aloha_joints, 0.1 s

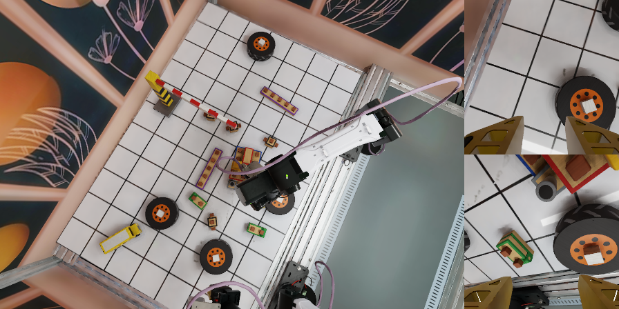R joints 54 117 104 -68 -13 82, 220 66 130, -9 25 -96, -45 -87 -19, 51. L joints 18 55 51 -52 1 1, 238 382 183, 54 17 -83, 30 -95 0, 27. Camera 302 123 924, 8 -16 -98, -89 -46 0
[0.320, 0.954, 0.886, -0.905, 0.017, 0.016, 0.29, 0.940, 2.036, 1.822, -1.191, -0.220, 1.423, 0.55]

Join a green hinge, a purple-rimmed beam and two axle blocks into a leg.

[0.320, 0.954, 0.886, -0.905, 0.017, 0.016, 0.30, 1.113, 2.290, 2.194, -1.381, -0.036, 1.178, 0.55]
